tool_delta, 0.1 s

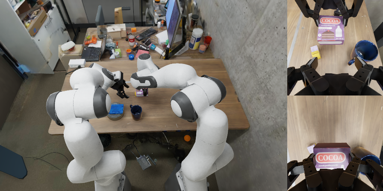R 1 986 732, 0 100 0, 5 -1 -100, 65. L -120 975 713, 61 79 3, 5 0 -100, 85. Camera 1152, -1 82 57, 100 1 0

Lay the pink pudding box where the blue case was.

R500500500500500500460 L513495503500507501500
